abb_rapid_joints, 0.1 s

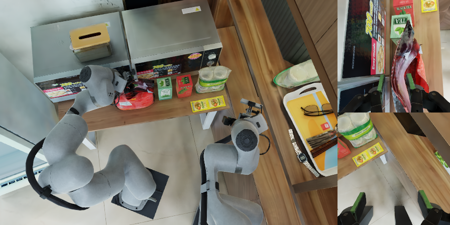R joints 6 -61 8 -159 1 128 12, 355 -144 405, 50 0 -87, 3 -100 2, 86. L joints -32 -41 68 -149 9 144 88, 434 407 254, 46 -34 -82, -80 -56 -21, 37. Camera -111 11 1589, 32 12 -94, 35 -94 0
T_ROB_R: MoveAbsJ [6.4,-61.0,8.3,-159.0,1.2,127.5,11.8], vmax, fine, tool0;
T_ROB_R: g_MoveTo 85.6;
T_ROB_L: MoveAbsJ [-32.2,-41.2,68.2,-149.0,8.6,144.0,88.2], vmax, fine, tool0;
T_ROB_L: g_MoveTo 36.8;

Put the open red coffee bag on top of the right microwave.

T_ROB_L: MoveAbsJ [-32.4,-41.3,68.4,-149.3,8.4,144.6,88.4], vmax, fine, tool0;
T_ROB_L: g_MoveTo 0.0;
